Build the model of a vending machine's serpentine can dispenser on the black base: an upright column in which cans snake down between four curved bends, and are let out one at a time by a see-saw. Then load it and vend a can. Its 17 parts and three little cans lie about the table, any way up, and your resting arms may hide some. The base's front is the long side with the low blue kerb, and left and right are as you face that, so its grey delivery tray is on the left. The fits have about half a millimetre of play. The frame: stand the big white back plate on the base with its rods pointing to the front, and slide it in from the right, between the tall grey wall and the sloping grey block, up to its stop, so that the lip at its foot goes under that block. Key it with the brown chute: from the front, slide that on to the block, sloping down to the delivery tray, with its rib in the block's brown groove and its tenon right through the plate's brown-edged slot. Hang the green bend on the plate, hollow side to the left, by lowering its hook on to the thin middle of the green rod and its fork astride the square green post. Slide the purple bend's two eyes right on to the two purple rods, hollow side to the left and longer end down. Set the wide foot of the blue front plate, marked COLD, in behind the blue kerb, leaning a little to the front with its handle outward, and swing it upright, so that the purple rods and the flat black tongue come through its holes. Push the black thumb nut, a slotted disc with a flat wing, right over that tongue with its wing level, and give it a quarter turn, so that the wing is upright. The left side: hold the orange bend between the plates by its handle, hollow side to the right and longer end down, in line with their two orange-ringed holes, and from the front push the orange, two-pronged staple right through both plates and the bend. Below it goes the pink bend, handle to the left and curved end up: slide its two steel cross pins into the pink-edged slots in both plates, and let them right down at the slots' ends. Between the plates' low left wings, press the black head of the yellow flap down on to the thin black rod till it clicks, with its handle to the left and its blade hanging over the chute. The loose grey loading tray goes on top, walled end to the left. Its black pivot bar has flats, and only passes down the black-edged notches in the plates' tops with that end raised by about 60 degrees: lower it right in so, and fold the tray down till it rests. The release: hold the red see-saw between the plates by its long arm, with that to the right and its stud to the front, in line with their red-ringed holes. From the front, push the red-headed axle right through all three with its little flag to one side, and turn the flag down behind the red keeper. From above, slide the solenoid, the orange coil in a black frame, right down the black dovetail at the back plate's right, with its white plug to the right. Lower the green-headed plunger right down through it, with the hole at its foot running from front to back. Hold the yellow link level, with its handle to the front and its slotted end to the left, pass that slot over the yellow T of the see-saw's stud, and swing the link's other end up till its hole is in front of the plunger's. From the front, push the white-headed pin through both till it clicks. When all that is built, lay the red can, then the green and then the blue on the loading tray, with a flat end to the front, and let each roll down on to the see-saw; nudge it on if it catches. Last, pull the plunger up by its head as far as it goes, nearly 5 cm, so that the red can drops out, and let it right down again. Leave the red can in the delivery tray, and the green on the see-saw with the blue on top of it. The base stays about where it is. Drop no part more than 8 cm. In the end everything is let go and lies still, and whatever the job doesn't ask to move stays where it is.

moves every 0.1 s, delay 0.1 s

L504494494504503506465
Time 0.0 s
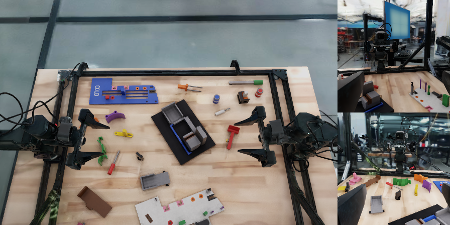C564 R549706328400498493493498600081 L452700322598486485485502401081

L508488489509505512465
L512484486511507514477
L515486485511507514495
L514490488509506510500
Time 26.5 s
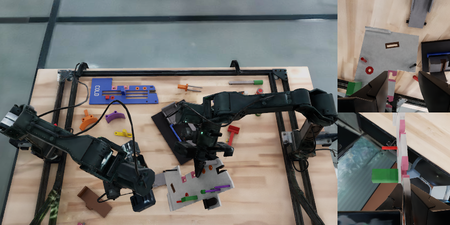C564 R521706295478557421583553515006 L486706293542590505470509595031

R499496496496502495494 L503492492497506500500
R498496497496502495494 L503492492497505499500
R497495497495502495494 L503490491496506499500
R496495497495503494494 L504489490496507499500
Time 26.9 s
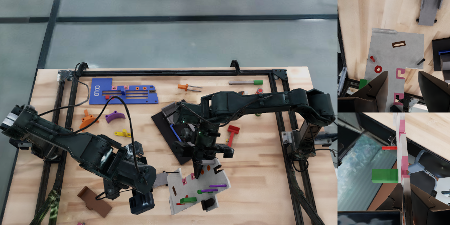C564 R521704294479554418587548509006 L487702290543590497478513597031

R495495496495503494494 L505489490496507498500
R495496497496502495494 L504491490496507499500
R495496498496502495494 L503490491496506499500
R494495498496502495494 L503489491497505498500
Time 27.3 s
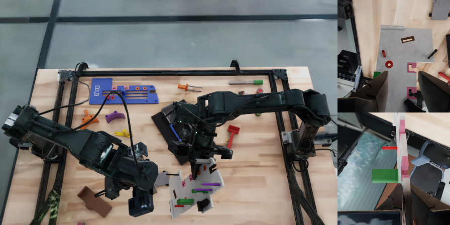C564 R519702292480550416591542503006 L489698286544589488487519597031

R494496499496502496494 L503491493497505498500
R494497500497502496494 L503492494497505499500
R495497499497502496494 L502493494497504499500
R495497499497502497494 L502493495498503499500
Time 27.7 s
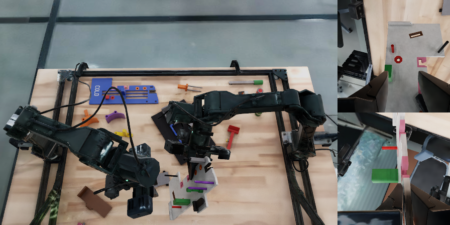C564 R516700292480548414593536498006 L490695283545587482494524597031

R496498499497502497494 L502494495498503499500
R496498500498502498494 L502494496498503499500
R497498500 L501497497
R497499500498501498494 L502499498
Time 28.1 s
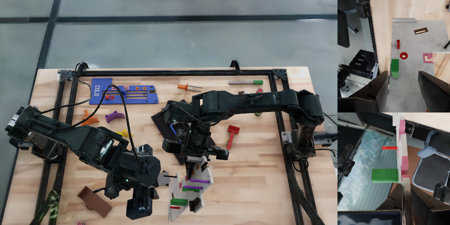C564 R515699292479546414594533495006 L491693281545586478498526597031

R496499500498501498494 L502500498
R496499500498501497494 L502501498499501499500
R495497500498501498494 L502501498
R495498500498501498494 L502502497
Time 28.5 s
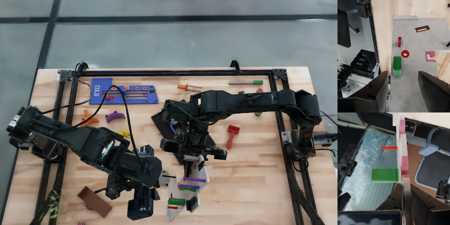C564 R513698292479544413595531493006 L492693280546586477499527596031

R495499500498501497494 L502501497
R495499500498501497494 L502502497
R496498500498501498494 L502502498500501500500
R495498500498502498494 L502501498
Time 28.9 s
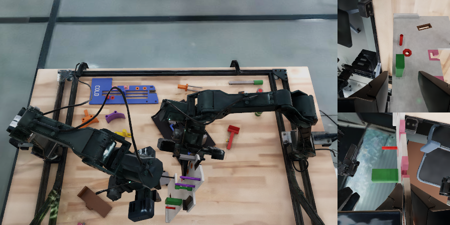C564 R511697292479543412596527490006 L493694279546586476499527596031

R495498501498502498494 L502501498499501500500
R496499500498501498494 L502501498
R498499500 L501501498
hold
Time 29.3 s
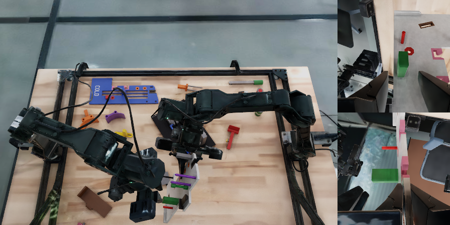C564 R509697292478541412596525488006 L494694279545586475500528596031

hold
hold
hold
L502504499500500499500
L504507498
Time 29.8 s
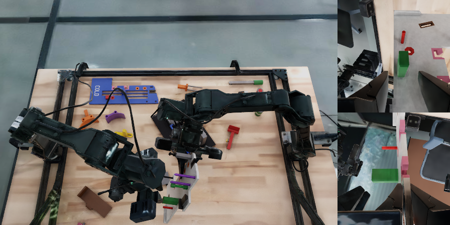C564 R509697292478541412596524488006 L494695279545586475500528596031

L504509498
L504507498500501499500
L504508498
L503506499
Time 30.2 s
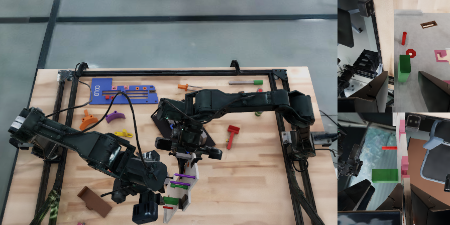C564 R509697292478541412596524488006 L495698278546585475502528596031

L503506499
L502506499
L502505499501500499500
L502505499
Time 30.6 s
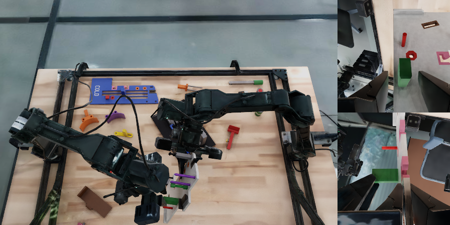C564 R509697292478541412596524488006 L496700277546585475502528596031

L503505499
L502505499
L502505499
L501503499
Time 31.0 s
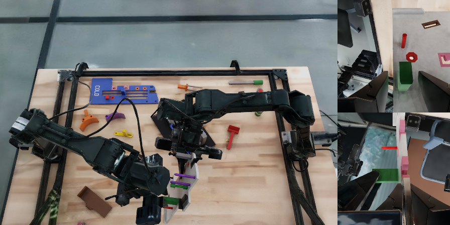C564 R509697292478541412596524488006 L497702277547585475502527596031

L501503499
L502504499
L502505499500500499500
L502505499
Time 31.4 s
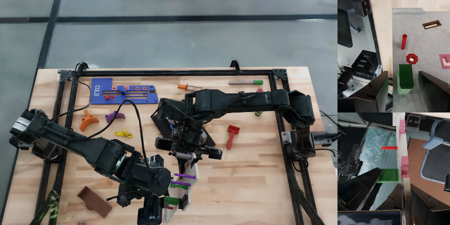C564 R509697292478541412596524488006 L498703276547585475502527596031

L502505499
L501501499500500499469
L501500500500500500469
L500500501500500500482
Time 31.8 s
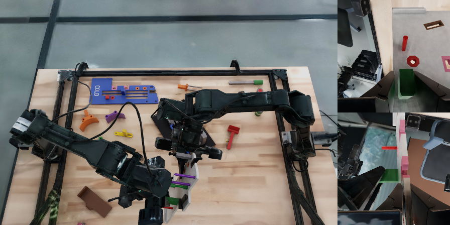C564 R509697292478541411596524488006 L498704276548584475502527596015

L500499500500500500489
L500500500500500500489
L500499500500500500489
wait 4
R500501500500500500514
R500501500500500500514
